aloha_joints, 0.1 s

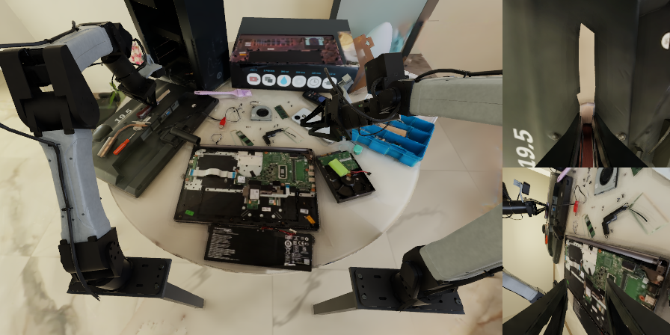R joints 10 94 59 -23 -49 26, 343 -120 135, 22 80 -55, 9 -58 -81, 43. L joints 9 137 123 -65 8 32, 510 367 65, 22 -10 -97, -40 -92 1, 13. Camera -77 -2 556, 57 5 -82, 5 -100 -3
[0.154, 2.389, 2.147, -1.129, 0.138, 0.557, 0.13, 0.176, 1.635, 1.023, -0.393, -0.852, 0.457, 0.43]

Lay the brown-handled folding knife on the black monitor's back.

[0.153, 2.382, 2.145, -1.119, 0.143, 0.566, 0.00, 0.176, 1.636, 1.023, -0.393, -0.852, 0.458, 0.44]
